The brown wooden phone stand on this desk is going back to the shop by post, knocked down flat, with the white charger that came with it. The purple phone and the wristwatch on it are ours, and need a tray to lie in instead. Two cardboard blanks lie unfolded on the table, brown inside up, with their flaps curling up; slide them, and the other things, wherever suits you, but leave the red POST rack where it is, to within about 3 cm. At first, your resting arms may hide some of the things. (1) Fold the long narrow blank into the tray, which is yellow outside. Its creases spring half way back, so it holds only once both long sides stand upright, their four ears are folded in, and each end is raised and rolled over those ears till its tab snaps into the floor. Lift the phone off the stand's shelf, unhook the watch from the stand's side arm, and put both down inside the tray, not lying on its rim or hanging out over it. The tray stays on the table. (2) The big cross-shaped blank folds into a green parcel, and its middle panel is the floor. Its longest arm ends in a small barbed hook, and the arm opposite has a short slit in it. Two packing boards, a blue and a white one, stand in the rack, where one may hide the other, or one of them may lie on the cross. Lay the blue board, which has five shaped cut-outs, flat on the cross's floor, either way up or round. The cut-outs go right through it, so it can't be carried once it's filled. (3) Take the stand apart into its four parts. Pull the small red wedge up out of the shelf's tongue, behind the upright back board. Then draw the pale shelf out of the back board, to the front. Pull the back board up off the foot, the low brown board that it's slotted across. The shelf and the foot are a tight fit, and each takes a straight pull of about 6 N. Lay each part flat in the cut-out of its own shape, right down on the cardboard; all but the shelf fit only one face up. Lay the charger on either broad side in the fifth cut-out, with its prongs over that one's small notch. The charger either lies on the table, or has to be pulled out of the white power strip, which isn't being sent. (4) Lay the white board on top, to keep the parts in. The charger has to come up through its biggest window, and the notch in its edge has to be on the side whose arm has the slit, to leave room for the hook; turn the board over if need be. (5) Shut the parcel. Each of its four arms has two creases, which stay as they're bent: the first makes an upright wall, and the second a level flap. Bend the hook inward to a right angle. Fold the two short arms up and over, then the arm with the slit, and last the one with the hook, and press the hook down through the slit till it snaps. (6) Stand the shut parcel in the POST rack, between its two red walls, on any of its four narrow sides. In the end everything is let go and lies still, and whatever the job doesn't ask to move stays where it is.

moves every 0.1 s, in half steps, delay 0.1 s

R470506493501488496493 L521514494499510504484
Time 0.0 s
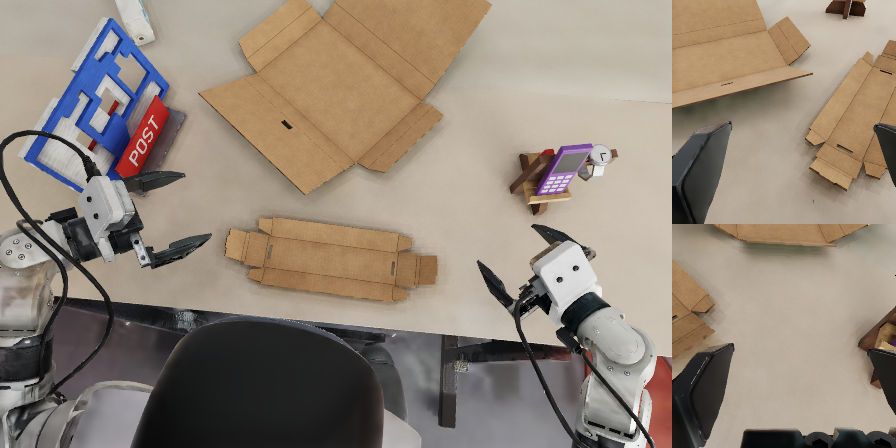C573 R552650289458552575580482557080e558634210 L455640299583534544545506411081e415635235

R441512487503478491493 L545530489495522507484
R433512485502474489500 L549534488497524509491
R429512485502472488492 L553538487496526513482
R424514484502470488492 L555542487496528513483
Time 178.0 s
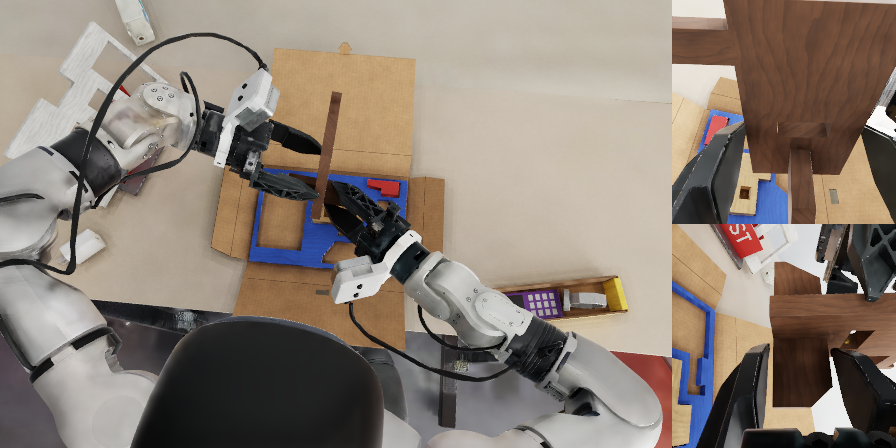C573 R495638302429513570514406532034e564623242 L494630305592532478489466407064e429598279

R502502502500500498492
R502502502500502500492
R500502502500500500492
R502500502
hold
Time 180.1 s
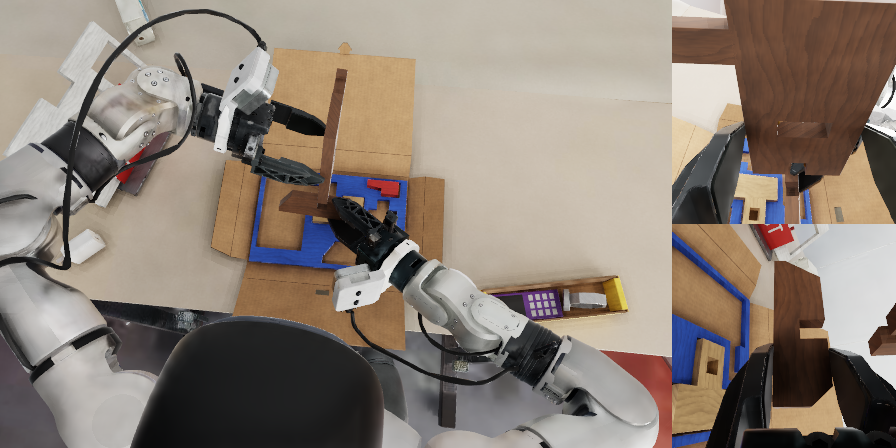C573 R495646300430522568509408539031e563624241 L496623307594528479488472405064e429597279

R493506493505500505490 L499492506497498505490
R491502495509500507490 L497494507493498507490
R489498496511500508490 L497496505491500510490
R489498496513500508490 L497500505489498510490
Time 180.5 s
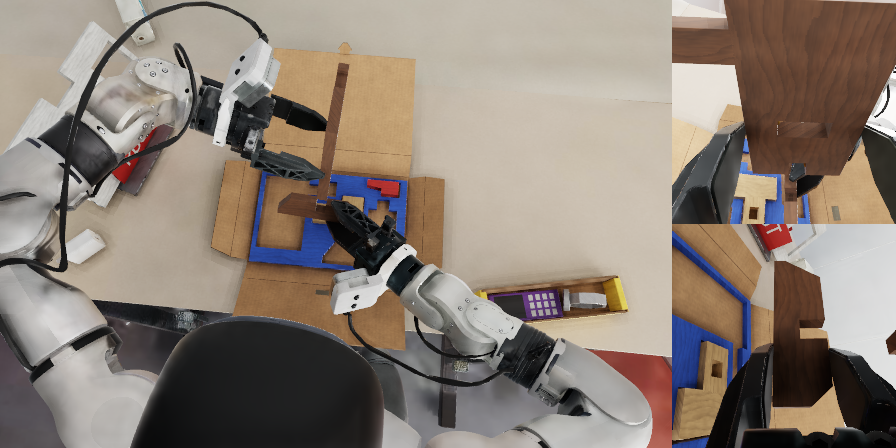C573 R495648300430518569511407536031e563626241 L496621307593530479488470405064e430596279

R493498495509500507490 L497504505491498508490e505506503
R495500497 L495506505495498505490e500508502
R495500497 L497502505
R495500495 L499502504
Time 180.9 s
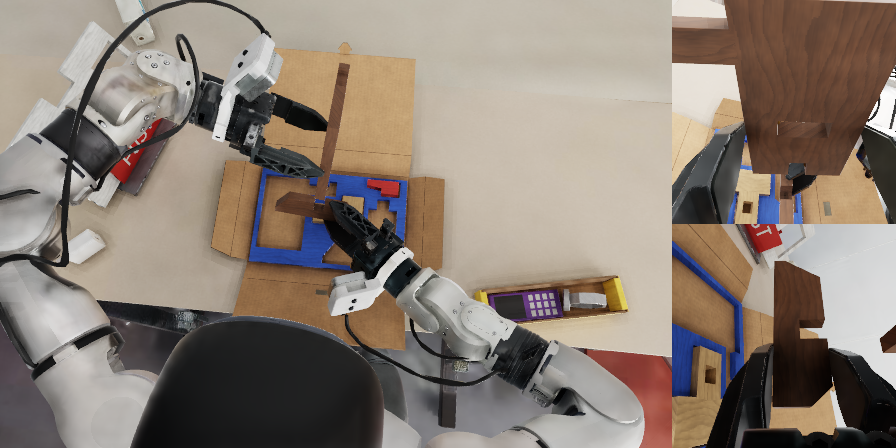C573 R494647300430513571513406531031e562628241 L496620307592532477488466407064e431596280

R495498495 L498504502
R495498495 L498504502
R495498497 L498502502
R497498496
hold
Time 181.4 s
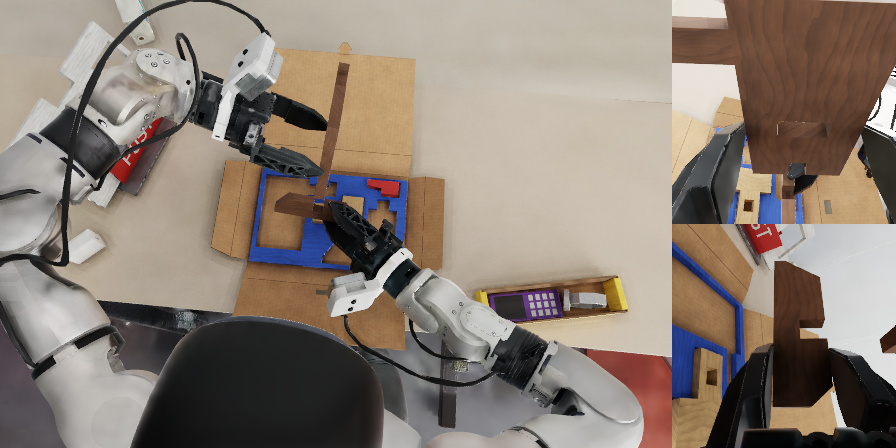C573 R494647300430513570514406531031e562628241 L496621308592533477489466407064e431596280

hold
hold
hold
R504504497492498499490 L472514490
R506506497486498500490 L448526480
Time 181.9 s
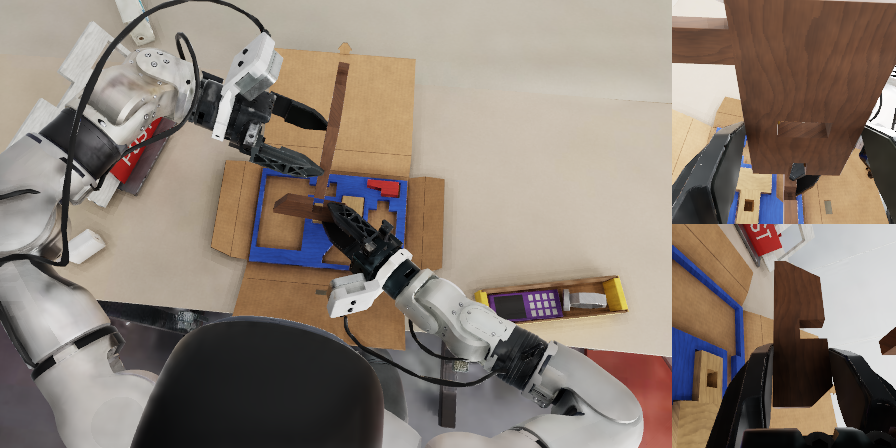C573 R494647299430513570514406531031e562628241 L495621308592533478490466406064e430596279

R508508497480498501490 L432532471
R506500499486500500490 L457522473
R506500501486500500490 L457526473
R508502501484498501490 L448530470
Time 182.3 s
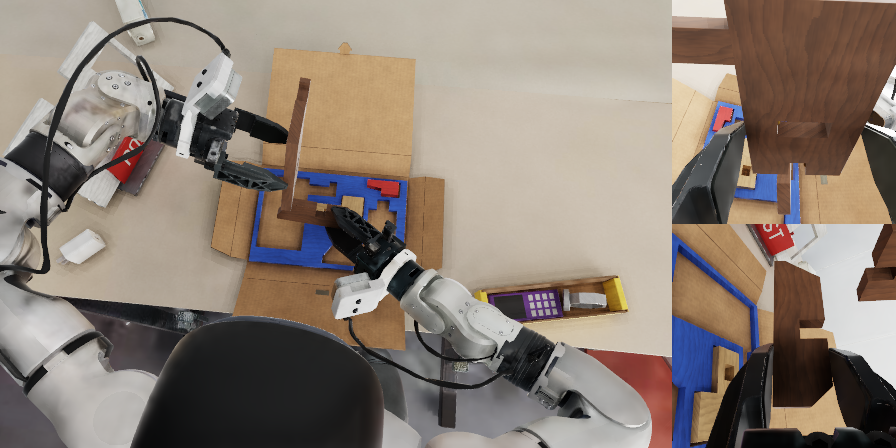C573 R495649298429519568514409540031e563626240 L485625305592533479491467406064e423598274

R510504500482498501490 L432536469
R508502501486498500490 L453524475
R509504503486500500490 L455524475
R511504502484500501490 L446530470
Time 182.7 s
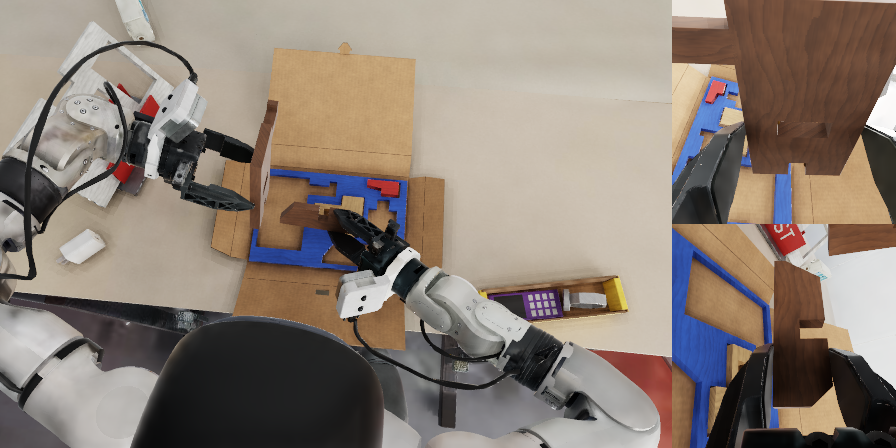C573 R496650297428525564513414549031e564624240 L475630301592533479490467406064e419599269

R512504502482500501490 L430538467
R511502502486500500490 L453526475
R512504502482500501490 L478512487
R514506500476500500490 L493504493
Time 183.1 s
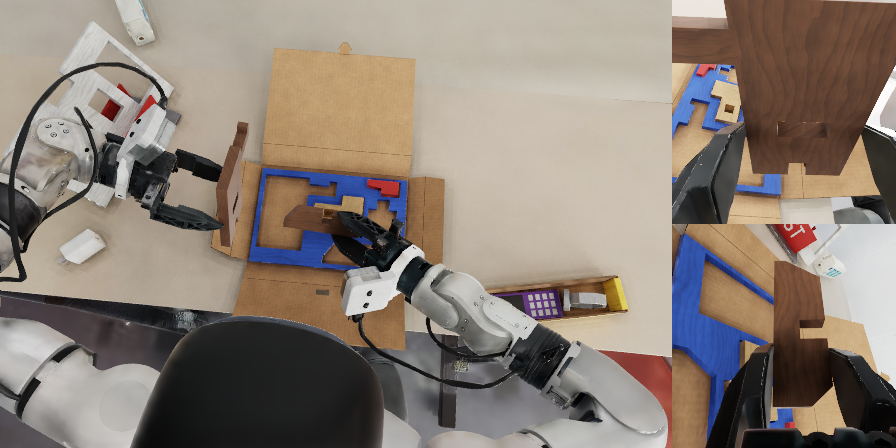C573 R497651296427531561513419557031e564623240 L466634297592533478490467406064e416600266

R518508499470500501490 L495506495
R518508499470498501490 L495506497
R518508499468498503490 L497506494
R518508499468498503490 L497506494
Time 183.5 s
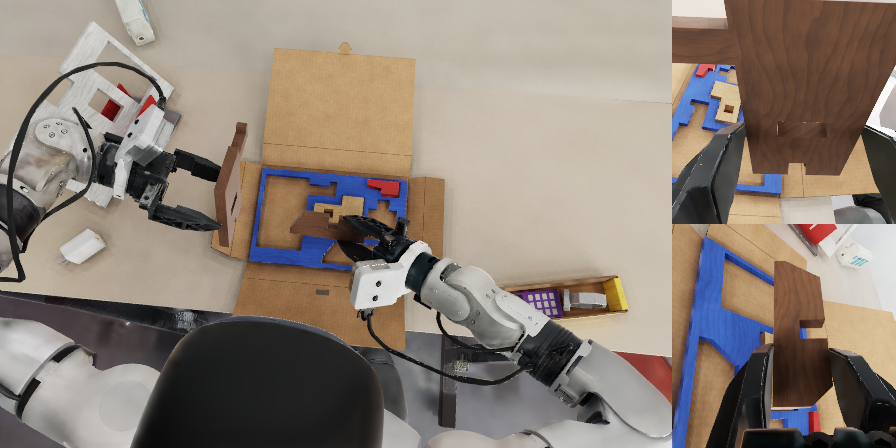C573 R499653295426541553513430571031e565620240 L466634297592533478489468406064e416600265

R518508499468500503490 L497504496
R518508499470500501490
R520508499470500501490
R520508499468500501490
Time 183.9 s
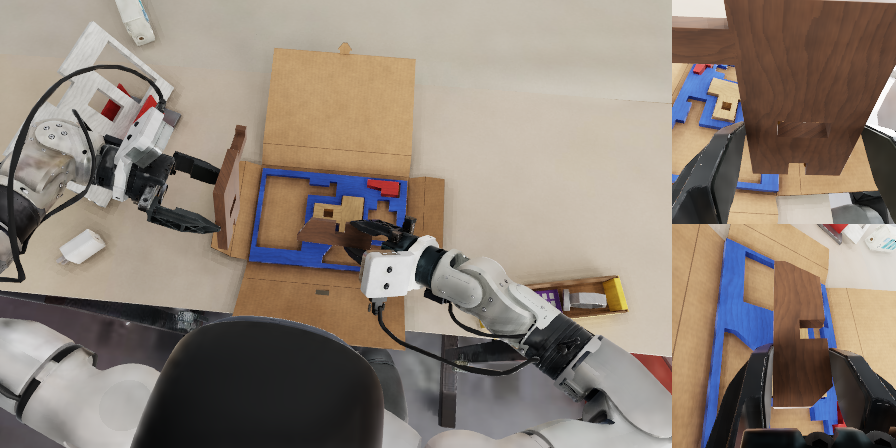C573 R501655293425549543512445583031e566619241 L466635296592533478489467406064e416600265

R522508498464498502490
R524508498460498503490
R526512498456500503490
R526514496456500503490
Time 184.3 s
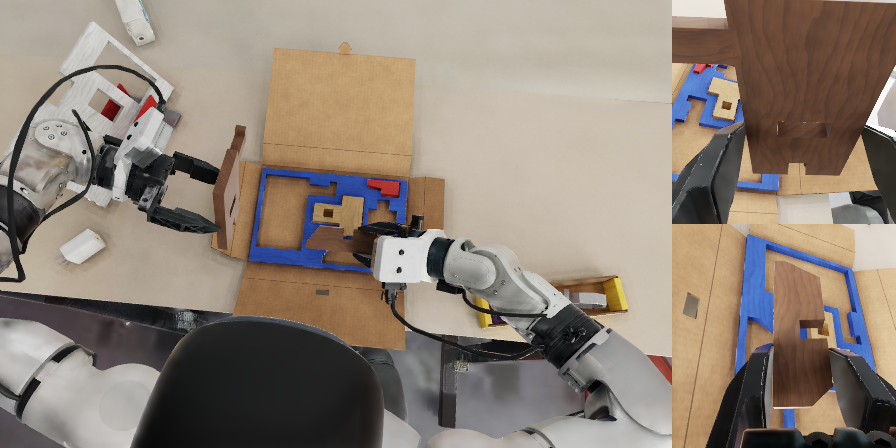C573 R504657292423557530510465593031e565617242 L466635296592533478489466406064e416600265

R522514496458500503490
R522514496462500502490e492512511
R518512499468500503490e492514511
R517508503476500502490
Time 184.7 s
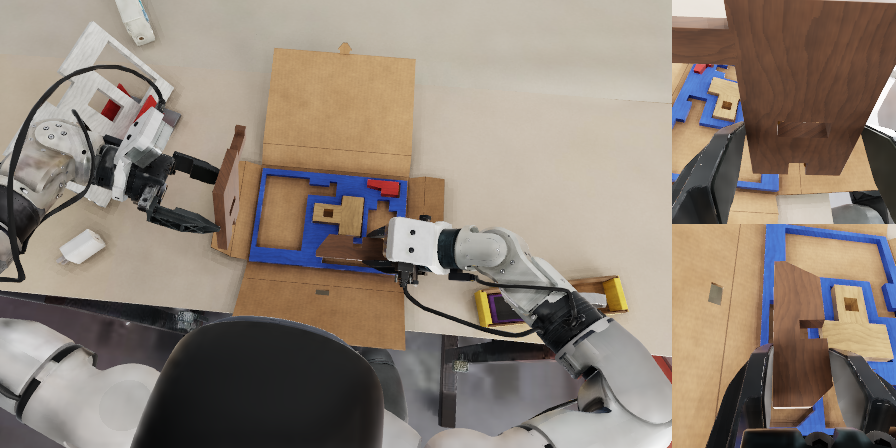C573 R507661290423562514508489599031e564618244 L466635296592533478489467406064e416600265

R515506506482502501490
R511506504486502500490
R507510505492502501490
R505510505
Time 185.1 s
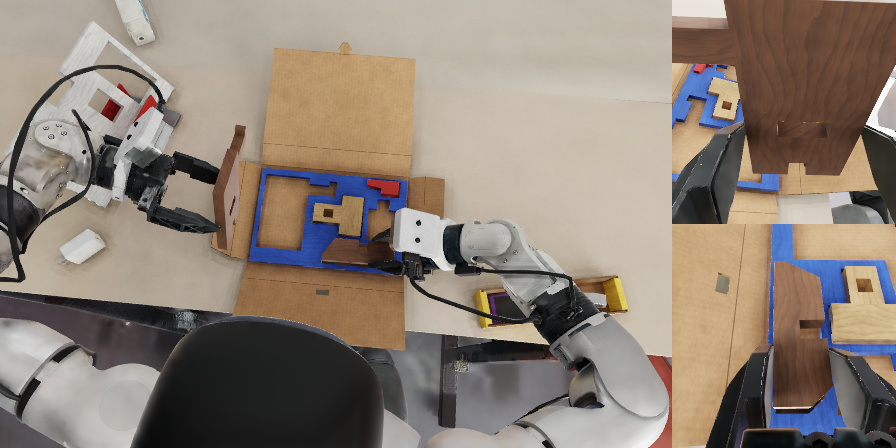C573 R509663289422563507508500600031e563620245 L466635296592533478489466406064e416600265

R503510508
R505514505
R503510506
R505504505
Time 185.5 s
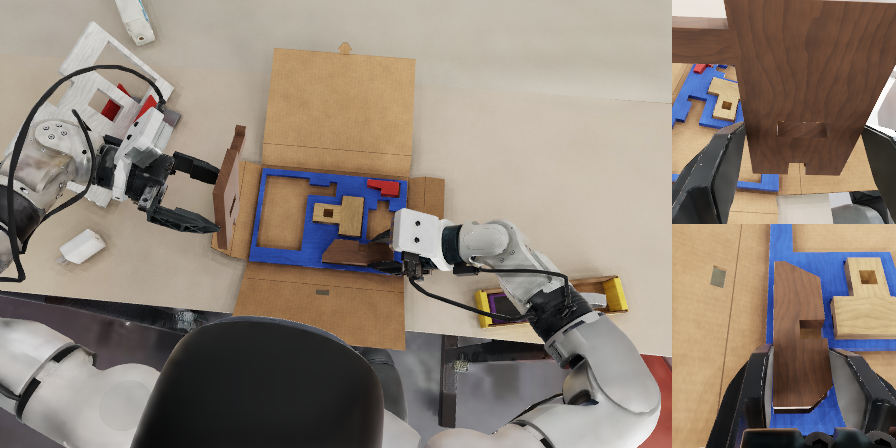C573 R509665289422562506508500600031e563621246 L466635296592533478489466406064e416600265

R505500503
R503498504
R503498504
R503498504
R503498504
R503496504
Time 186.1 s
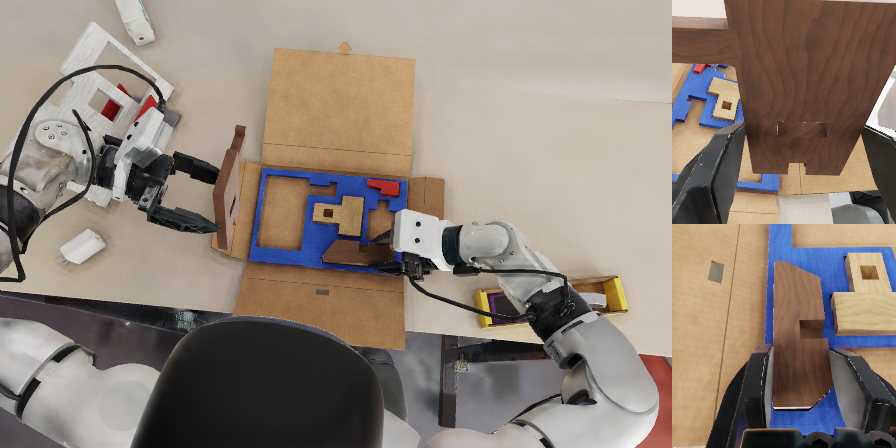C573 R509666290422563507509500600031e563621246 L466635296592533478489466406064e416600265

R501496504
R501496504
R501496504
hold
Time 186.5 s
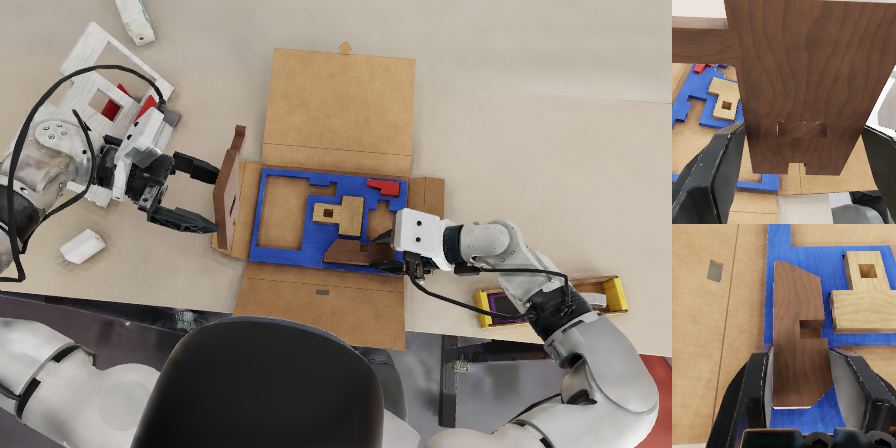C573 R510666290422563507509501600031e563621246 L466635296592533478489466406064e416600265

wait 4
R498504498
R498506498498500502490
R497510496
R497512496499502504490
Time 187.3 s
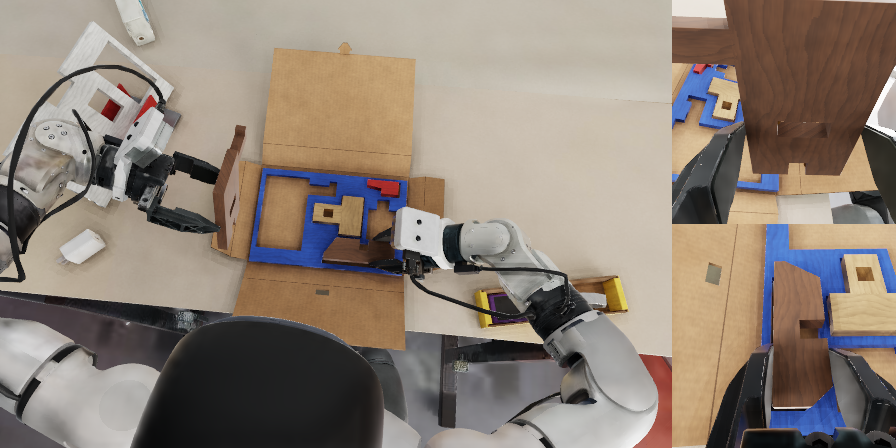C573 R509666290422562507509500600031e562622246 L466635296592533478489466406064e416600265

R499514494
R499516494
R499516496
R499518496
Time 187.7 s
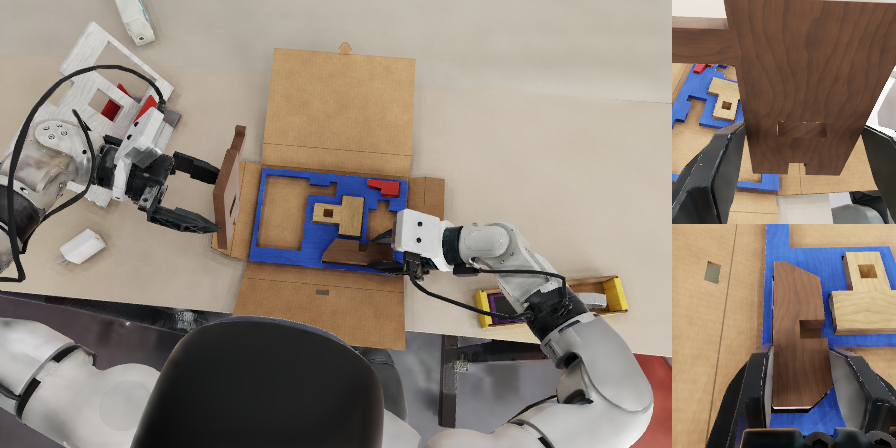C573 R509667290421560507510501600031e562623246 L466635296592533478489466406064e416600265

R499516496
R501512494
R501510494
R501508492
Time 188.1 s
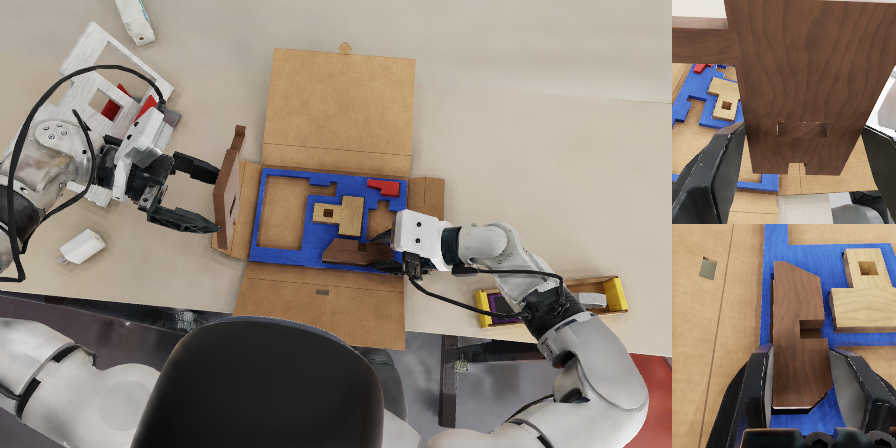C573 R509668290420560507510500600031e562624246 L466635296592533478489466406064e416600265

R501508492
R501508492
R501508494
R501508494
R501506494
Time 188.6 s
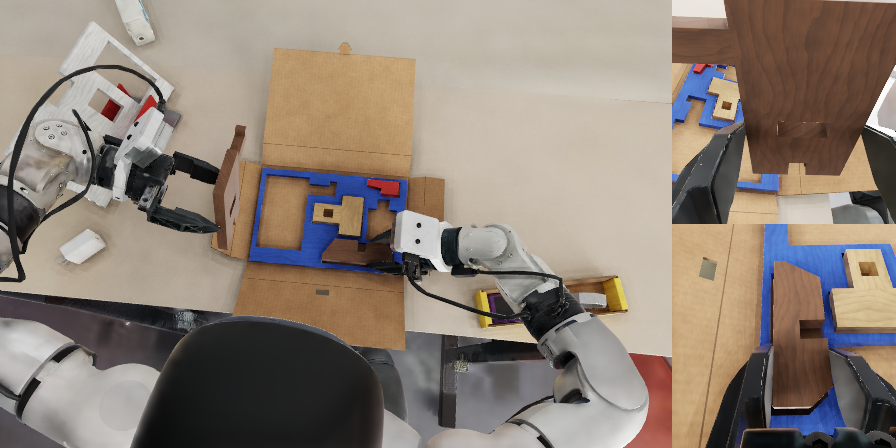C573 R509668290420560508510500600031e562624246 L466635296592533478489466406064e416600265

R501506496
R501506496
R501504496
R501504496
R502504498
hold
R502500498
R502498498497498496490
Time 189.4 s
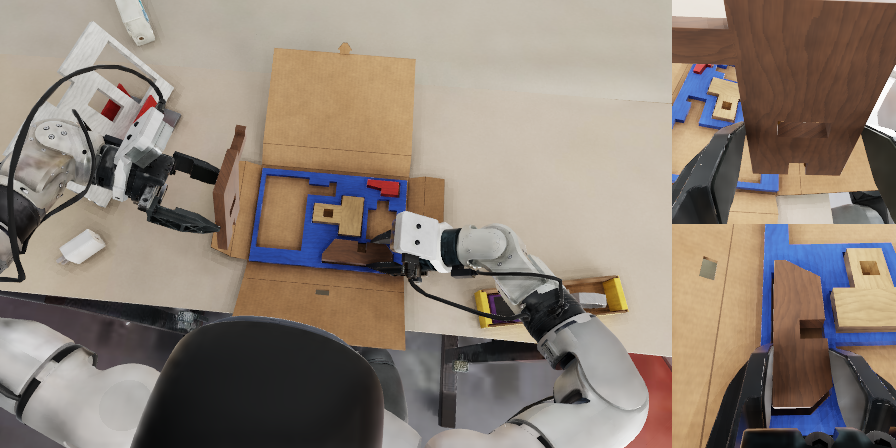C573 R509668290420560508510500600031e562624246 L466635296592533478489466406064e416600265

R502494498
R502490500
R502494502
R501498504
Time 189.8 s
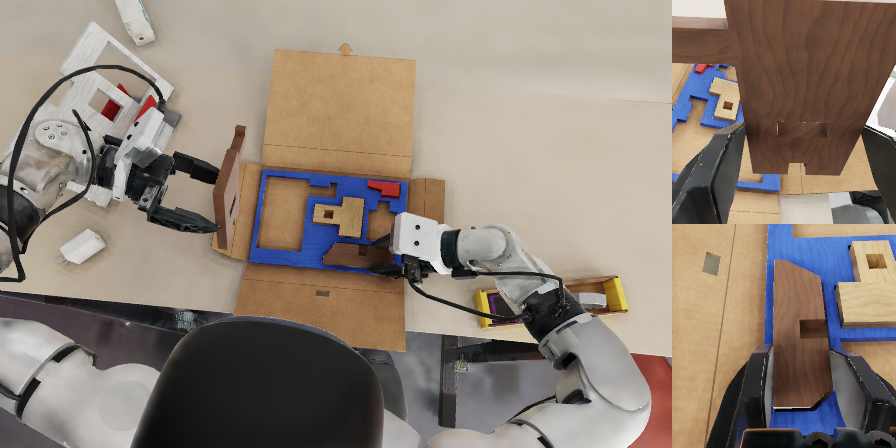C573 R509669289422562506509503600031e562623246 L466635296592533478489466406064e416600265

R501502506
R501506506
R501504506
R501504504
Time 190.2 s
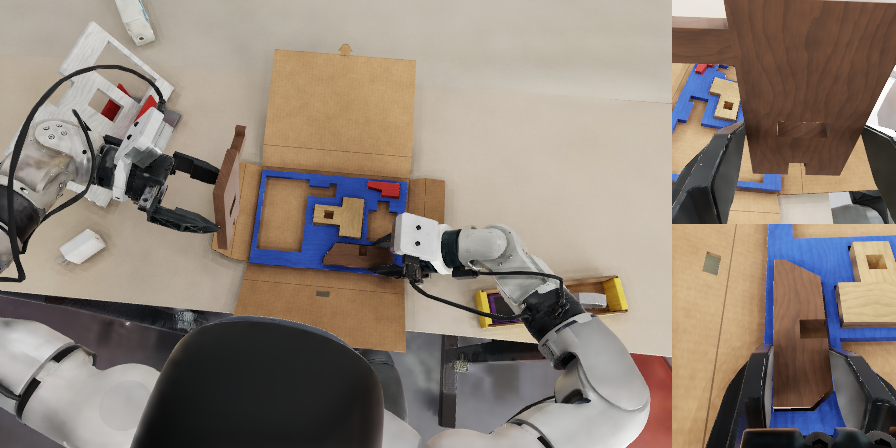C573 R509669289421561506509502600031e562623246 L466635296592533478489466406064e416600265

R499502504
R501504504
R501504504
R499502504
R498502502
R501502504
R501502504
R501502504
R501502504
R501504504
R501504504
R501502504502502498514 L525500492508512501490
R499502504502502498508 L550500486518524501490
R501488504502502498506 L570500480527534502490
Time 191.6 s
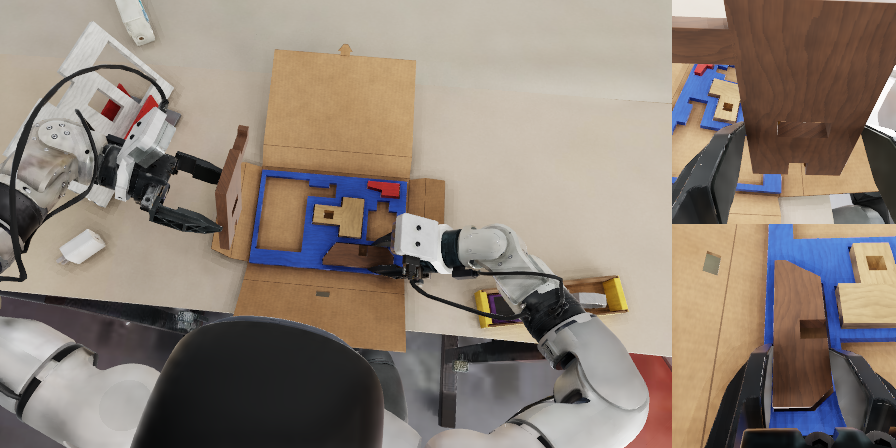C573 R509669289421561505508502600035e562623246 L468635296591533476486468406064e417600266

R501474508 L572500480529536501490
R501460508 L570500480529534501490
R500450510 L570500482531534501490
R494444513516500501500 L570498482531534501490
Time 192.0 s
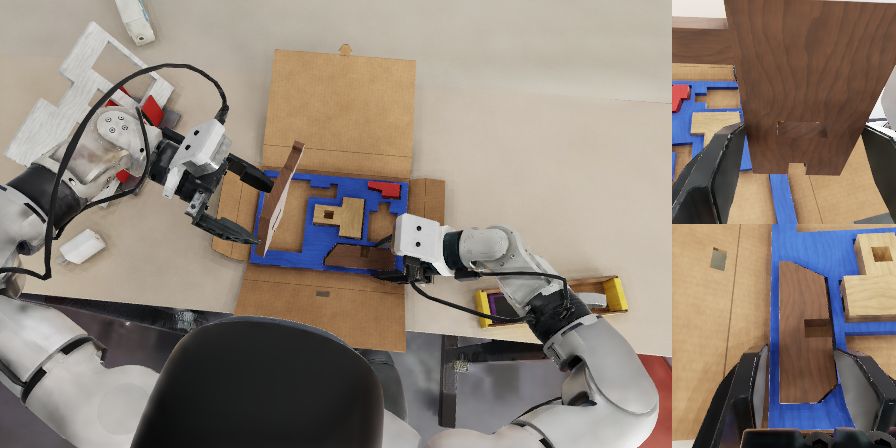C573 R511668287423564504509505599039e563621245 L480635292585537462467481408064e421601272

R492444513528500499500 L570498482531536501490
R492448513540500495506 L570498482530536499490
R492452513546498495506 L570498484532534499490
R492456511548498494508 L545496493522522498490
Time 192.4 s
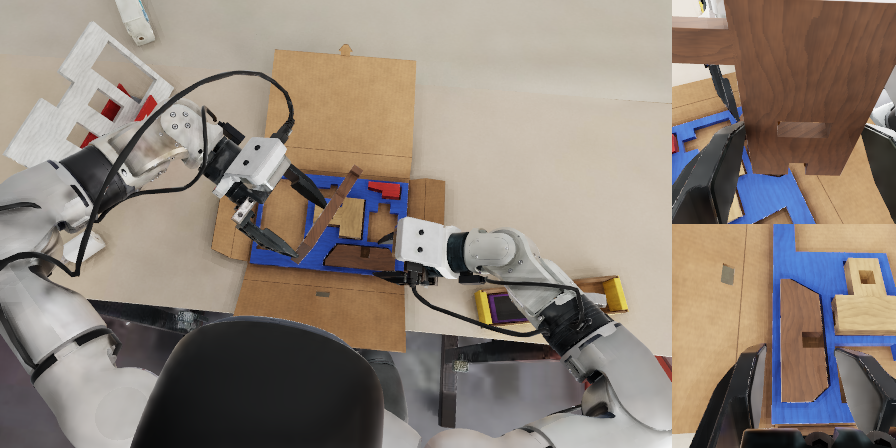C573 R511662287426566511509494599042e565617242 L493636288574544450446494416064e427602278

R490454512550498494505 L519496503514508500490
R490454512550498494507 L503494508508500499490
R489454510548496494505 L503494504506502499490
R489456510546496496507 L503494504506502499490
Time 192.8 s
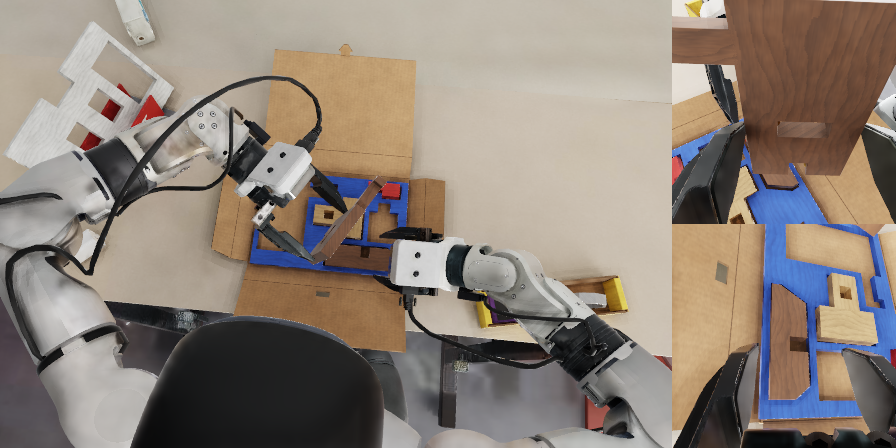C573 R511658287430566526508471595051e567613238 L496636287571547448441498419064e431602281

R491456510544494499505 L503494504506502499490
R491456508543494501506 L502494502
R491456508543492501500 L502496502
R491456506543492503506
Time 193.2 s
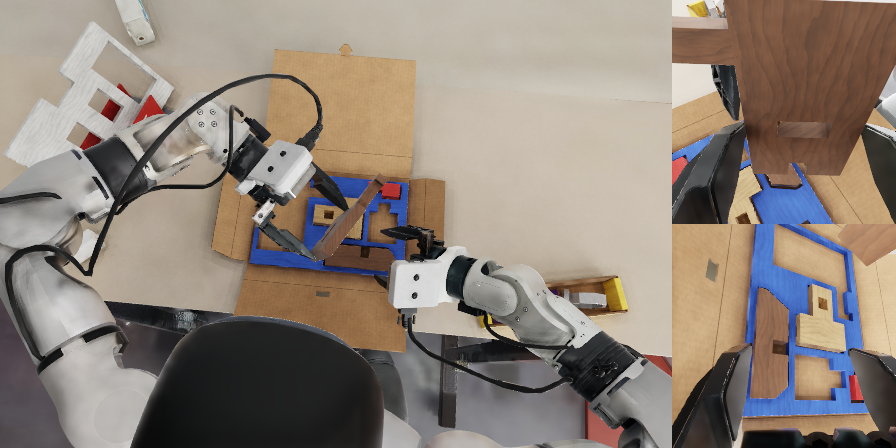C573 R511654287431562538505452587058e568610234 L497635287571548448441501419064e431601281

R489456506545490503505
R490456504545488505500
R490456502544486507500
R490456502544484509500
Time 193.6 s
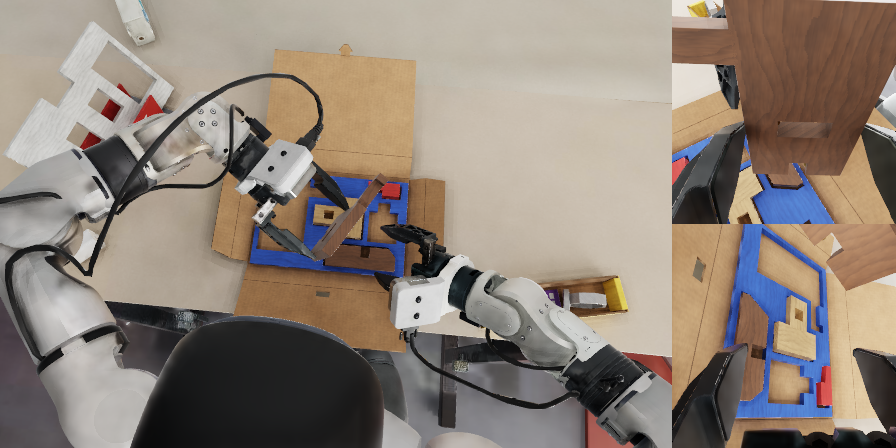C573 R510650287429552547501434575063e569609231 L497635287571548448441501419064e431601281

R494458503544486509500
R494458501544484511500
R494458499544482511500e501518492
R494456499545478513500e499524496
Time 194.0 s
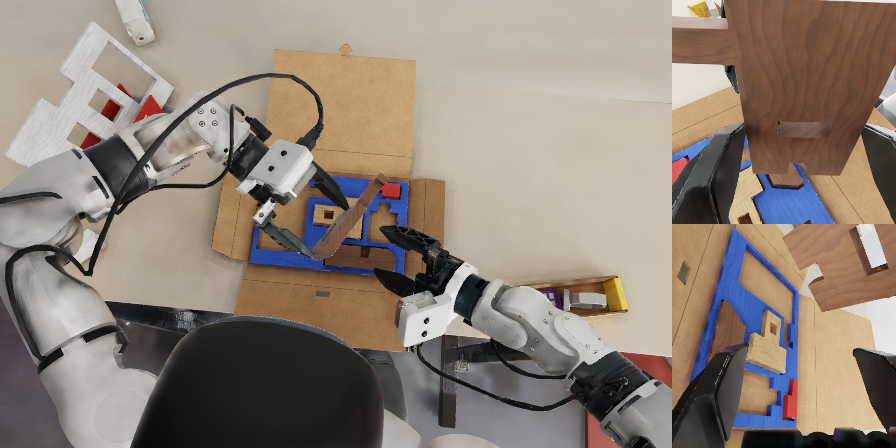C573 R510646286424539552499419559063e569609230 L497635288571548448441501419064e431601281

R494454499547476515500
R496452499547476515500
R495458495543474517500
R497460492541474516500
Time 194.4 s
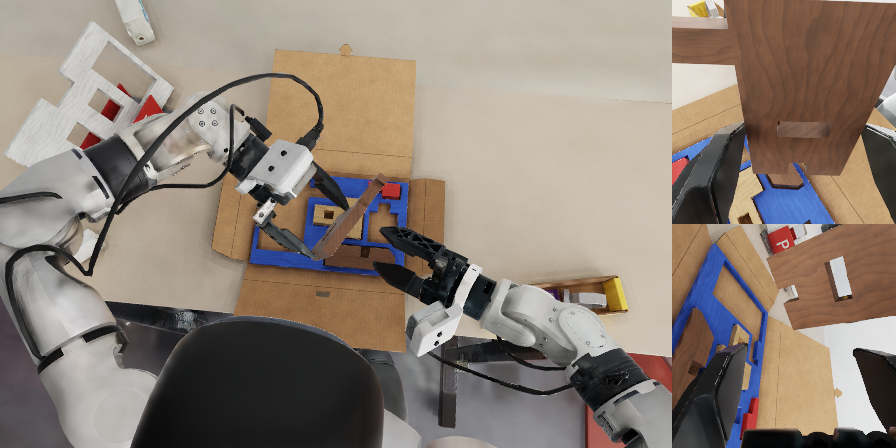C573 R509641286415521549499407538063e569614230 L497635288571548448441501419064e431601281

R497462492539476516500
R499462494537476514500
R499462494537476516500
R501462494537476514500
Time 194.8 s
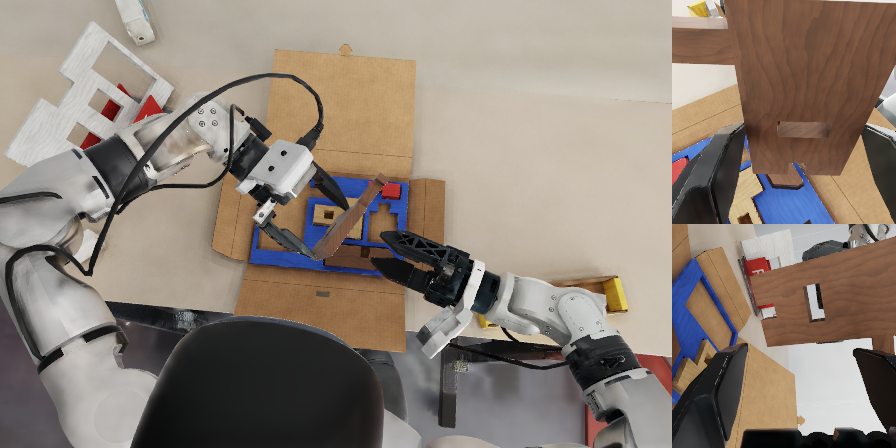C573 R509638285408504540503402518063e567619233 L497635288571548448441501419064e431601281

R503464491537476514500
R503470493526484510500
R503472495522486511500
R501468496524484512500
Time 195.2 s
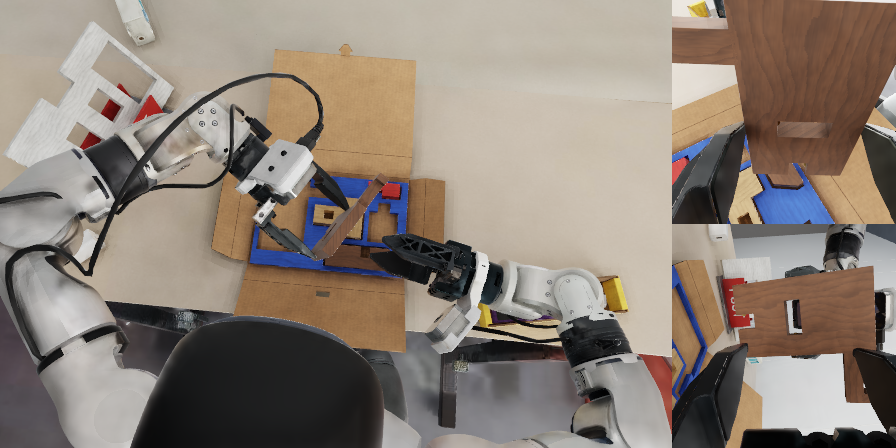C573 R509635284405493529508400502063e565623237 L497635288571548448441501419064e431601281

R499470496522484513500
R501472494524484510500
R503470493526482512500
R503472495524484510500
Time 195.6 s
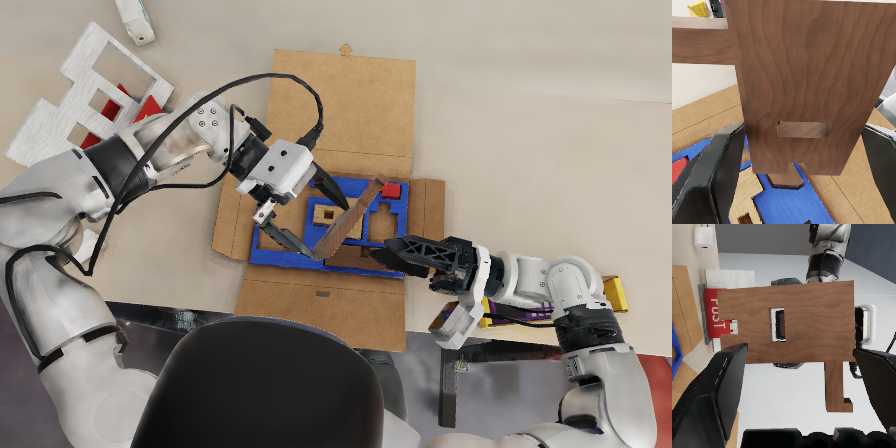C573 R508632283403485520513401490063e564625239 L497635288571548448441501419064e431601281

R504480497513490508500
R504484499505496505500
R502482500503498506500
R502480500503498506500
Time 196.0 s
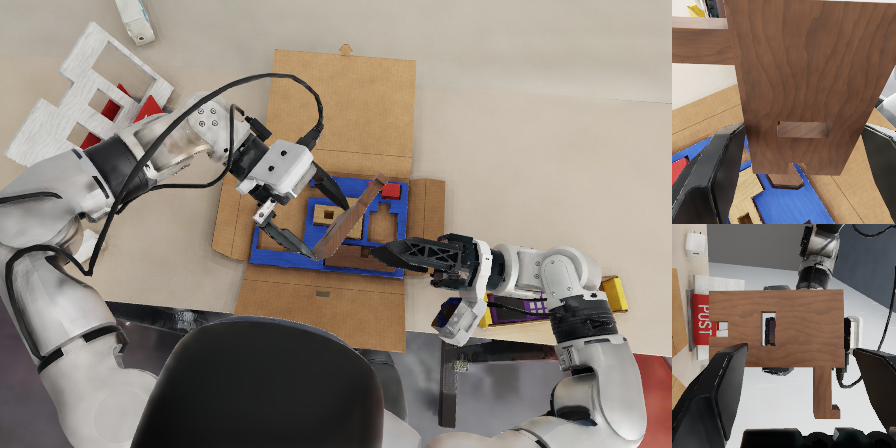C573 R509631283403482514516403484063e562626241 L497635288571548448441501419064e431601281

R500480500503498506500
R500484500
R500488500
R500494498
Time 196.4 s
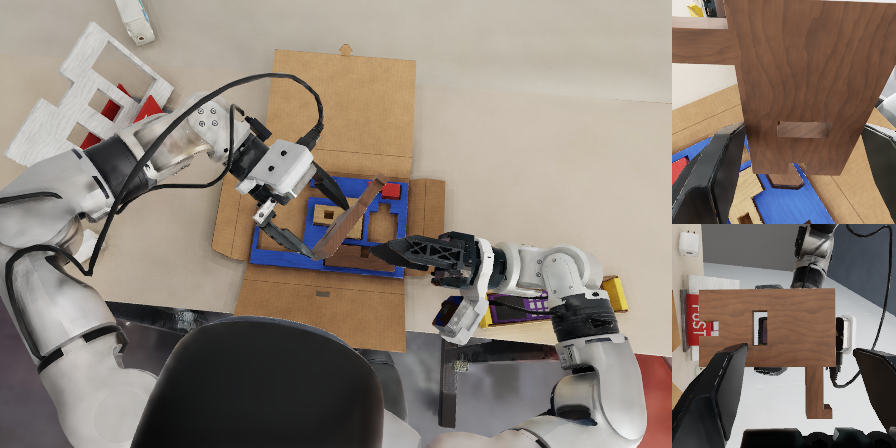C573 R509630283403480514518403483063e563626242 L497635288571548448441501419064e431601281

hold
hold
hold
hold
